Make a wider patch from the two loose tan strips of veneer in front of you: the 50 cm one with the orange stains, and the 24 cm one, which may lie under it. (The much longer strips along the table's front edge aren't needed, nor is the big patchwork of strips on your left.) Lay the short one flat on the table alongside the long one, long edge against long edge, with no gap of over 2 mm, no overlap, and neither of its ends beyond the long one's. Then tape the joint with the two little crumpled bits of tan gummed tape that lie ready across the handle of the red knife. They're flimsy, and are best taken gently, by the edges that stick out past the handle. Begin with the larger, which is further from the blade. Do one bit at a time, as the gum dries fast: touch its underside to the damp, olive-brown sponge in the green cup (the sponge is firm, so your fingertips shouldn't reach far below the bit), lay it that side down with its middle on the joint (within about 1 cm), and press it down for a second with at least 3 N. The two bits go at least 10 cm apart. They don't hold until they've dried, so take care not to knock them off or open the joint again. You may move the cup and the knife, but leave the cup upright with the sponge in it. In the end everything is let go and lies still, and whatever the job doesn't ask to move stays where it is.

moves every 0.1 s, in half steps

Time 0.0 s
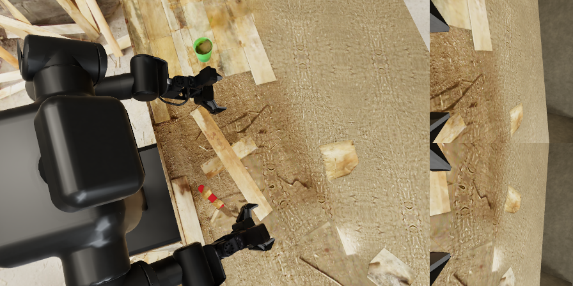C579 R543731235574559533541499409107e425687188 L511730342581558511512501401107e384687325

R497502506498496502500
R495504510494490501500
R492506523488480503500e540496444
R487510531481472504500e557494434
R486510539477464504494
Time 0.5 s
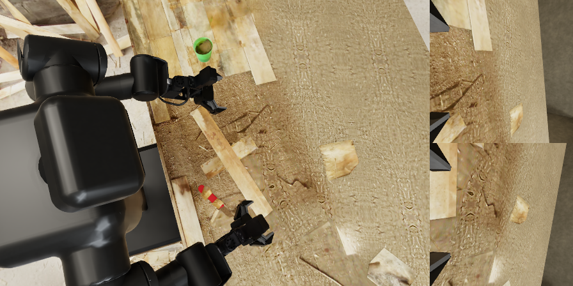C579 R540734239566566537556492417106e433687179 L511730342581558511512501401107e384687325

R481512546477462506494
R483512547475462505492
R483512547475460505495
R483512547477460506494
R483516545475462505500
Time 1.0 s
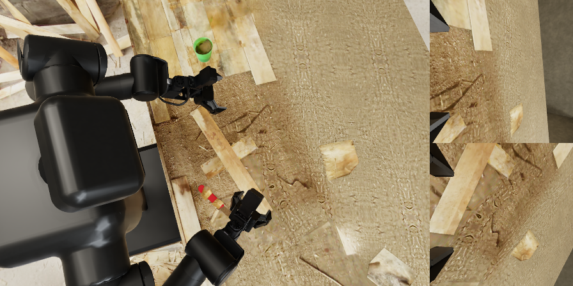C579 R535737250548577541579482441097e451686171 L511730342581558511512501401107e384687325

R483518545475460505495
R485518547475460505500
R488520543475462505494
R485518545475460505500
R488520541475460505494
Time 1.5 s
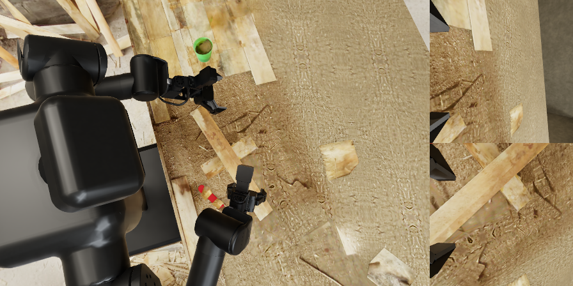C579 R529743261528589536595479477089e478683173 L511730342581558511512501401107e384687325

R488522541475462505500
R488524539476462503495
R488522543476460503500
R490522537475460505494
R493522533476460503500
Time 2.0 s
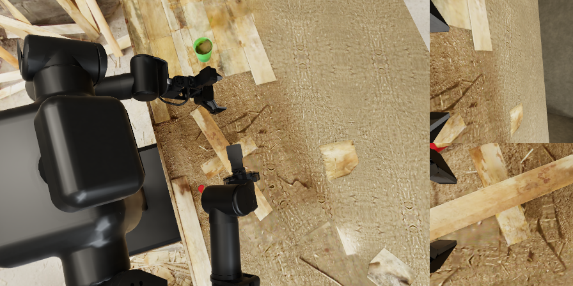C579 R523751272509597521597487520082e502676188 L511730342581558511512501401107e384687325

R497520526476464503495
R498518522477466504500
R500530522482470502500
R496546524484474502500
R497542512486480503500
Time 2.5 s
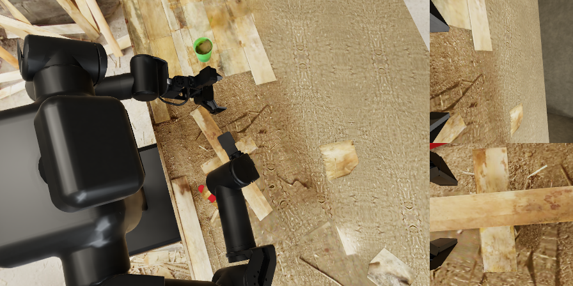C579 R520759278501600505588497547078e512670204 L511730342581558511512501401107e384687325

R502532502488484501500
R506522497492490499500
R502514498496494500500
R502506498
hold
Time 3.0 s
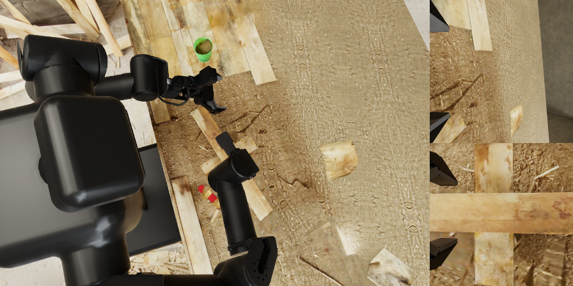C579 R521763278500600500585500553078e512670208 L511730342581558511512501401107e384687325

hold
hold
R502508498
R504516496
R502520496
R498518498
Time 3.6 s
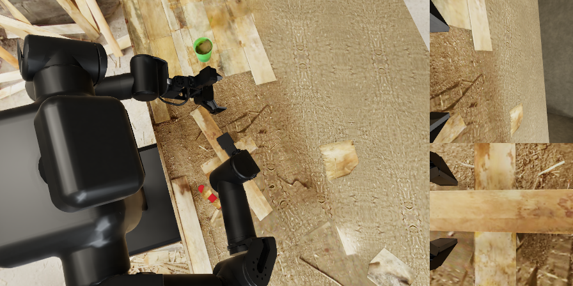C579 R522766278500600500585500553078e512671208 L511730342581558511512501401107e384687325

R498516500
R498514500
R498508498
R498506500
R500504500500500502492
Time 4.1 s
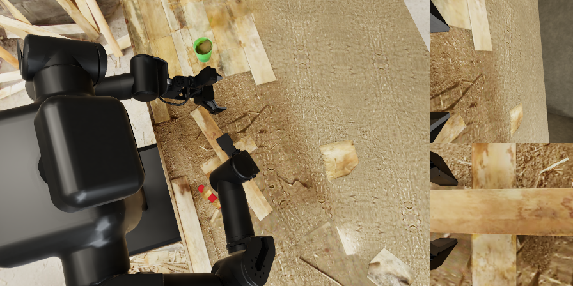C579 R522768278500600500585500553077e511672209 L511730342581558511512501401107e384687325

R498502500498500502492
R498500500498500500489
R500498500500500500493
R498500498500500500489
R498500498500500500492
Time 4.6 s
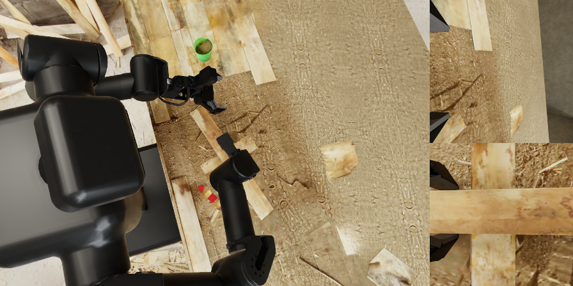C579 R522768278500600500584500554064e511671209 L511730342581558511512501401107e384687325

R498500498500500500495
R498502498500500500495
R500502498500500500495
R500502500500500500487
R498502500
hold
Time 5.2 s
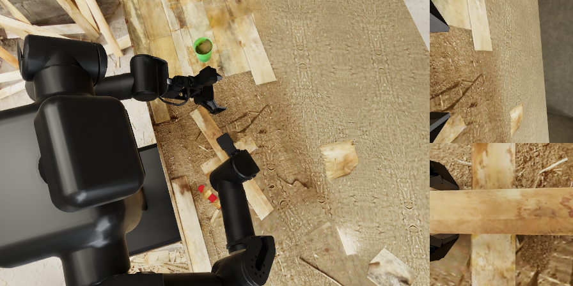C579 R522768278500600500584500554064e511671209 L511730342581558511512501401107e384687325

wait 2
R500492500
R500482500
R502474496
R507470493
R512478485500508500490
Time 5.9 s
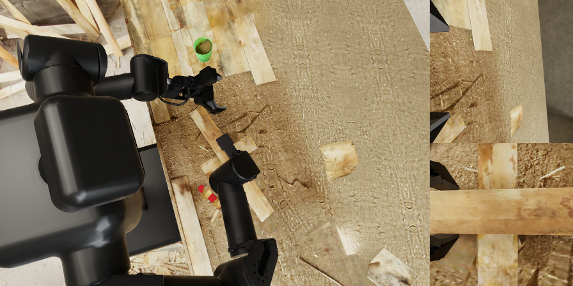C579 R522764276500600499585500553064e512670206 L511730342581558511512501401107e384687325

R514488479500514500490
R520494466500520500490
R521498456502522500490
R523498452502522500490
R523498452500522500490
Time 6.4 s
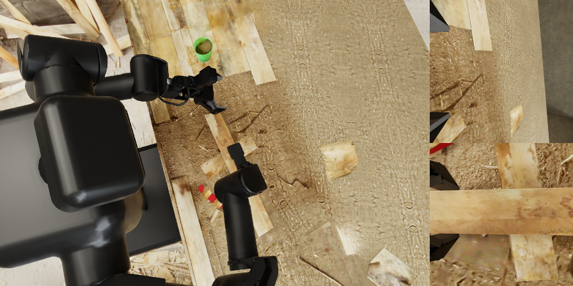C579 R526763266500600499592501539064e511670199 L511730342581558511512501401107e384687325

R523496452500524500490
R523496452502524500490
R523498452502524500490
R523498452500524500490
R523498452500522500490
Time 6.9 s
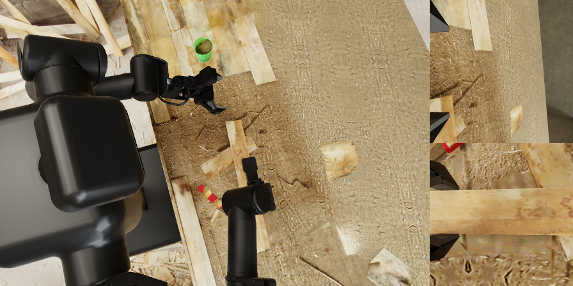C579 R532763252499600499599501516064e507671189 L511730342581558511512501401107e384687325

R525498452500522498490
R525498452500524498490
R523498454502524500490
R523498452502524500490
R525498448500524500490
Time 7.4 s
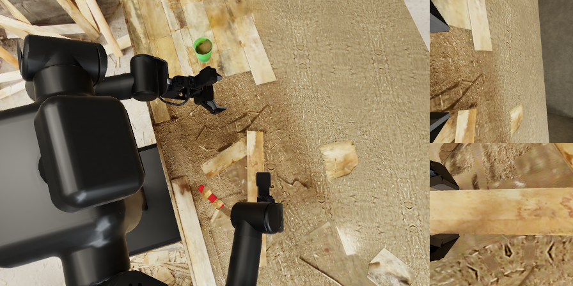C579 R538763240499600500600501495064e503671181 L511730342581558511512501401107e384687325

R523498456500522500490
R520498464500520500490
R515500473500514500490
R512502477500512498490
R510508485500506500490
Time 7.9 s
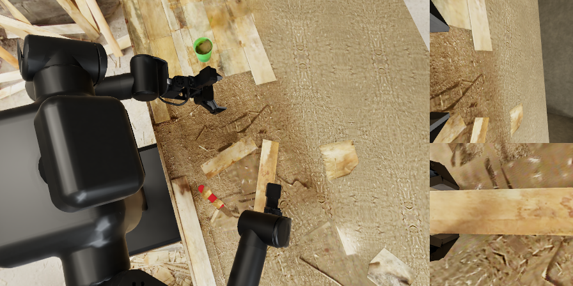C579 R542763232500600500598500482064e501672178 L511730342581558511512501401107e384687325

R505512488
R505508494
hold
hold
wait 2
R502506502
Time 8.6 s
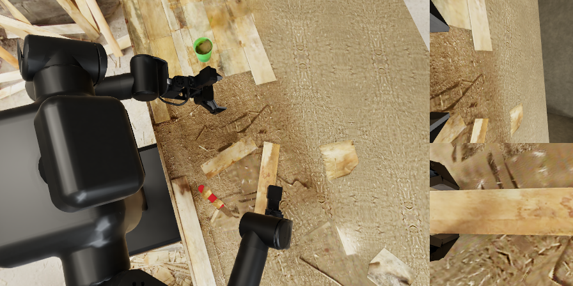C579 R543765231499600500598501482064e501672178 L511730342581558511512501401107e384687325

R502512502
R500514502
R500512500
R500506500500500498514
R500502500500500498514
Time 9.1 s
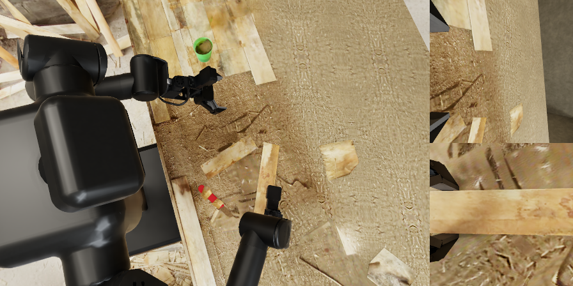C579 R542768231499600500598501482069e500673179 L511730342581558511512501401107e384687325

R500500502500500500511
hold
hold
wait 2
R500490500
R500482500
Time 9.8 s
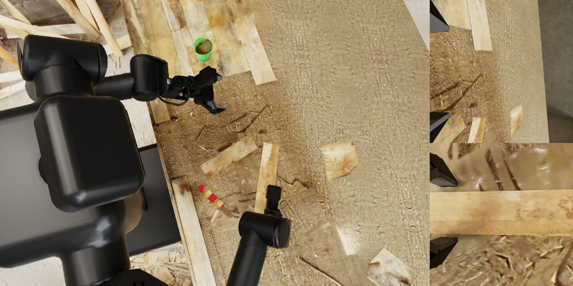C579 R542767231499600500598501482076e500673179 L511730342581558511512501401107e384687325

R500474500
R502468500
R497478514500504500500
R489490525500508500500
R474494556502516500500
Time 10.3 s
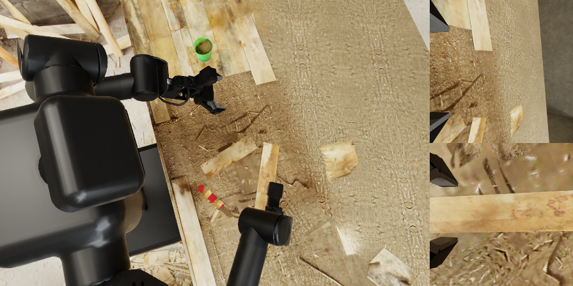C579 R541761234500600499597500476076e501673180 L511730342581558511512501401107e384687325

R462492574502524500500
R449486601504530500500
R465496565502518502500
R472484578498530498500e540484556
R458478614500538498500e517510586
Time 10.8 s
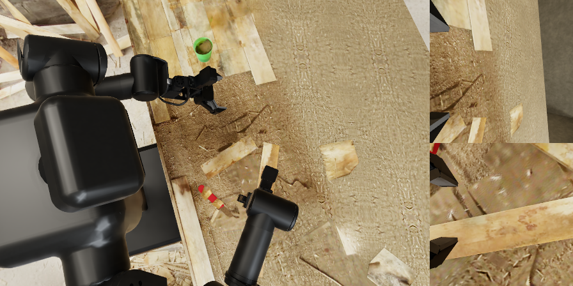C579 R533762249500600499592500460076e502677192 L511730342581558511512501401107e384687325

R439478640500546500500e484538611
R429480658500554500500e459552624
R418484668500558502500e445554627
R413490662499560506500e439548618
R414496648497558508500e441538606
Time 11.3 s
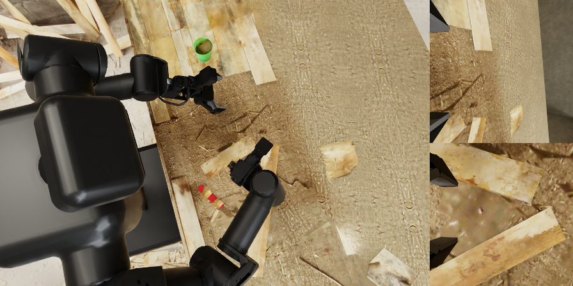C579 R523759278503600500573498432076e497684210 L511730342581558511512501401107e384687325

R428506611497546508500e456524578
R451512567499528506500
R481516528498520502500
R481516524500514502500
R491514509500510500500e513494495
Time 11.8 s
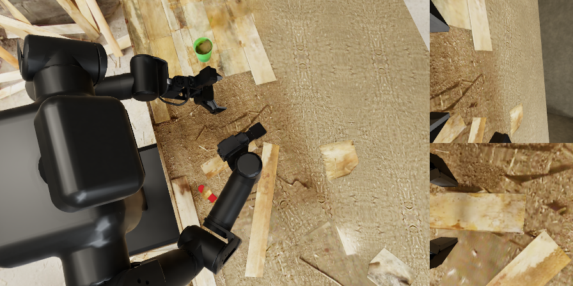C579 R513762293500600500555500417076e490687221 L511730342581558511512501401107e384687325

R496510502500506500500e522490486
R505506492
hold
hold
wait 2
R500508500
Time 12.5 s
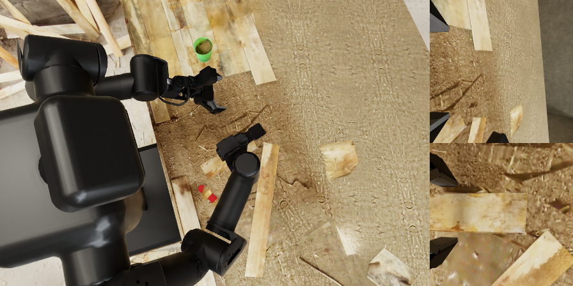C579 R513763292500600499554499416076e493686220 L511730342581558511512501401107e384687325

R498516500502502502500
R500520496
R500520496e516490498
R500516498e520488498
R505512494
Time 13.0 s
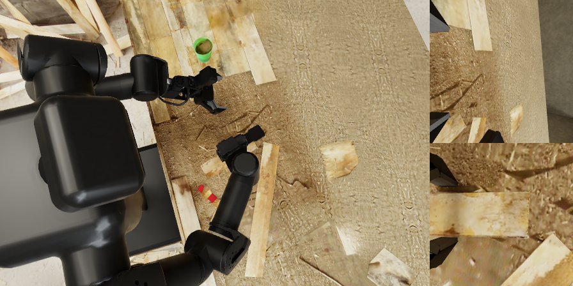C579 R513767293499600500553501415076e495684220 L511730342581558511512501401107e384687325

R502508496
R502506496
R502502498498500498495
R502500498498500498495e514490497
R500500500500500500490e519488496
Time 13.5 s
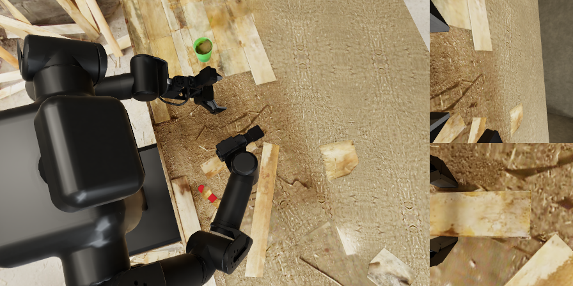C579 R512768293499600500553500415073e496684220 L511730342581558511512501401107e384687325

R506498497500498498492
R500500498500500500489
R496502500500500502492
R496502500500500502494
R498502498500500500494
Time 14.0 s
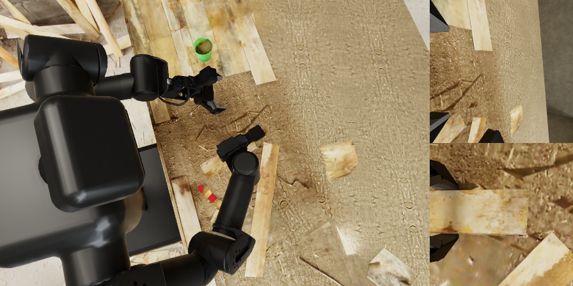C579 R513768292500600500554500416065e497683219 L511730342581558511512501401107e384687325

R498502500500500500494
R498502500500500500485
hold
hold
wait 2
R498490500
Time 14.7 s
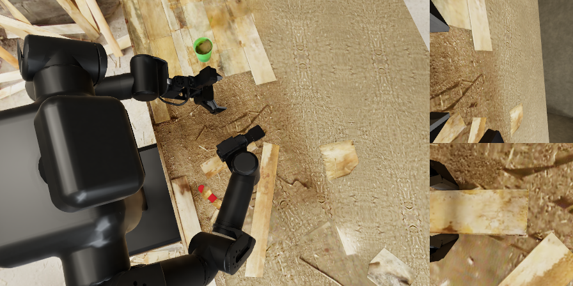C579 R513768292500600500554500416065e497683219 L511730342581558511512501401107e384687325

R498480500
R500472500
R502466502
R518458486500492500490e535478477
R533450469500484500490e550464467
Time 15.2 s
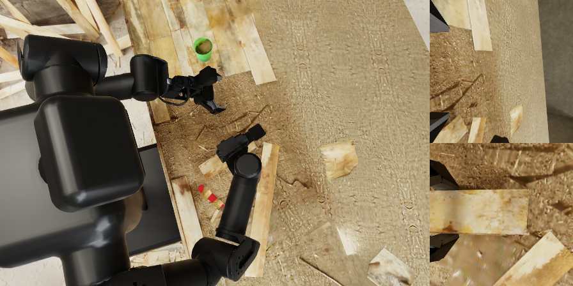C579 R513760290498600500557501418065e501680215 L511730342581558511512501401107e384687325

R573466435500472496490
R589486419500462498490
R602496404498462496490
R602494406498462496490
R598492406498462500490
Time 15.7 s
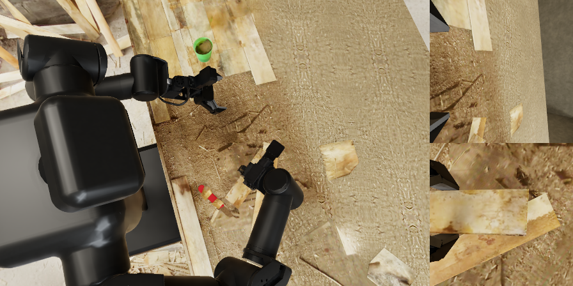C579 R534758268498600501581502442065e514667206 L511730342581558511512501401107e384687325

R596492407500462502490
R598490406502460502490
R597492401502456502490e540420460
R594494403500456502490e530430467
R584496406498458504490
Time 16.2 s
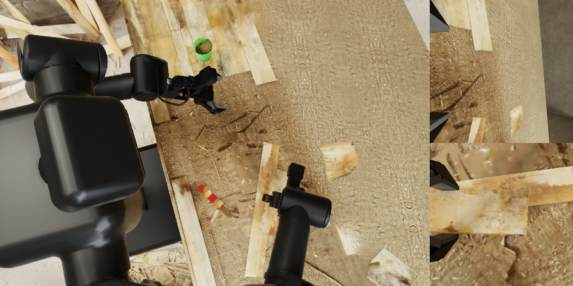C579 R556758247493600502596507475065e522652198 L511730342581558511512501401107e384687325

R555514437498476502490
R534532463498492498490
R511534487
R500528498
R498514502
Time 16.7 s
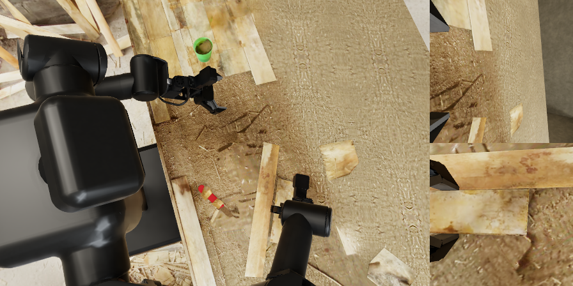C579 R562764240494600501598506481065e523652199 L511730342581558511512501401107e384687325

R500504500
hold
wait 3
R500504502500498502490
R498512502
R498514502
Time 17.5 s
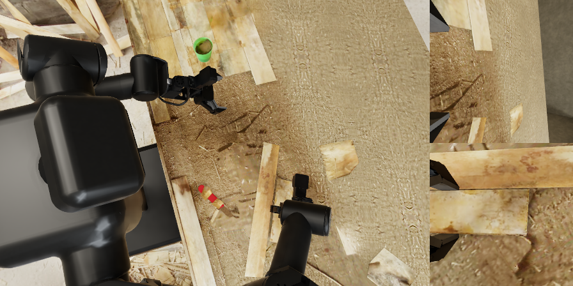C579 R562766240493600501598507482065e522653200 L511730342581558511512501401107e384687325

R498514500
R500508500500500500514
R498502500500500500507
hold
hold
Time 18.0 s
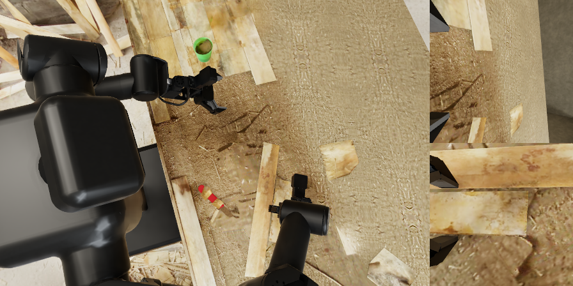C579 R562767240492600501598508482072e522654201 L511730342581558511512501401107e384687325

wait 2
R500504500
R500508500
R498506502
R494502503
R490502503
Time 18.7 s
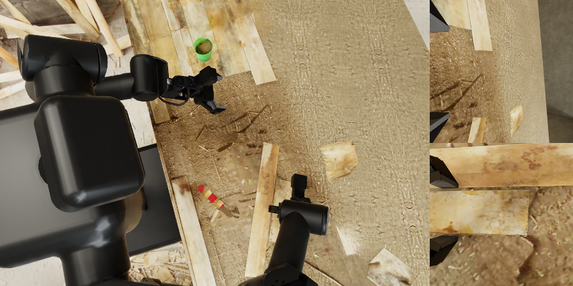C579 R562768240493600500598507482072e522654201 L511730342581558511512501401107e384687325

R485502505
R486502503
R486502503
R486502503
R486502503
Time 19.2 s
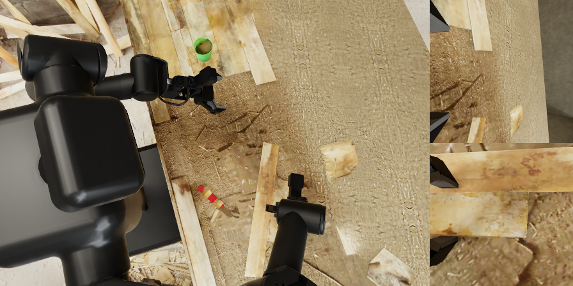C579 R559768241493600500598507483072e522654200 L511730342581558511512501401107e384687325

R490502501
R494502501
R498496500
R502492500
R504478500
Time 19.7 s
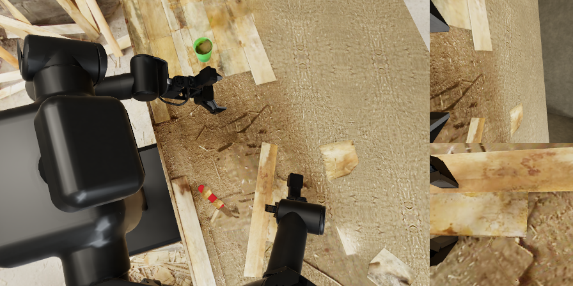C579 R559767241493600500598507483072e522653199 L511730342581558511512501401107e384687325

R506468501
R510450501501500492500
R510438501500500484500
R508458505501498488500
R501484508
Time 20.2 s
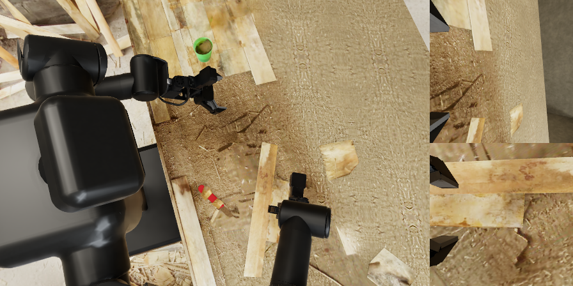C579 R560757240500600500598500483072e523648193 L511730342581558511512501401107e384687325

hold
hold
hold
L495500512499500506500
L490502523499500510500
L484498553498500518500
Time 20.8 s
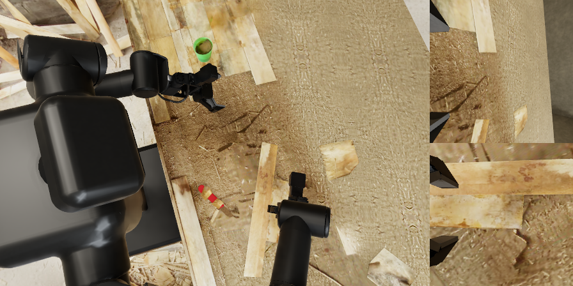C579 R560756240500600500599500483072e523648193 L508732345576564510512501401107e386687328

L476500574497500528500e532506564
L473494602499498532500e550504584
L468496615498500538500
L466498619498498540500
L468500619498498540500
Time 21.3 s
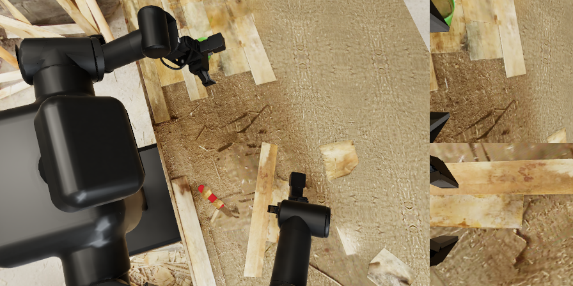C579 R560756241500600500599500483072e523648193 L498734369549587505511500401107e399686350

L468508615496500540495
L466512617498498540495
L462514611500498540495
L467518587498500538500
L477520568499500532500
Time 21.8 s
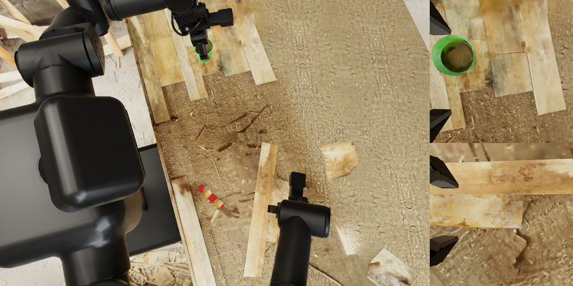C579 R560756241500600500599500483072e523648193 L489739393516599502511500401102e412667377

L482520552497500526500
L489524533498500520500e541458530
L494530521500500516500e538472520
L495526512501500512500
L500516504499500506500
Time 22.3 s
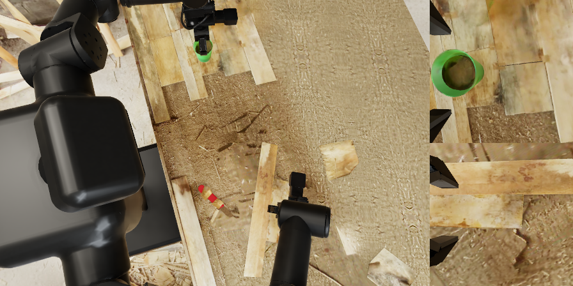C579 R560756241500600500599500483072e523648193 L486745400501600500511500401102e422660383

L502506500
hold
hold
hold
L502516496500500500495
L502532496500500500495
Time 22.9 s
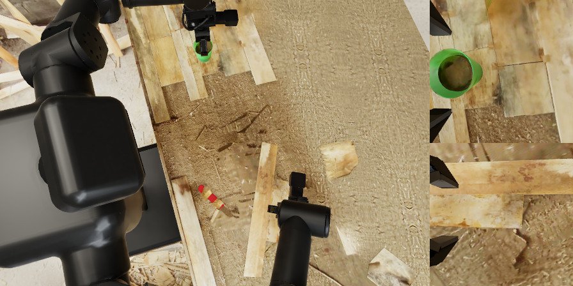C579 R560756241500600500599500483072e523648193 L487747400501600500511500401101e423660383

L501538494498500502494
L498536498500500502494
L500520500500500500494e506492505
L498506498500500500494e501488506
L497498508502500500494
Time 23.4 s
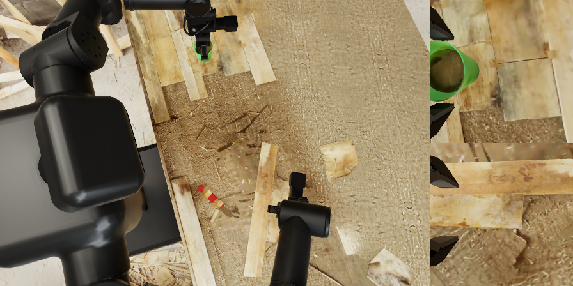C579 R560756241500600500599500483072e523648193 L487753399500600500511500401091e425661382

L500500502500500500494
L500500502500500500494
L500498502500500500495
hold
hold
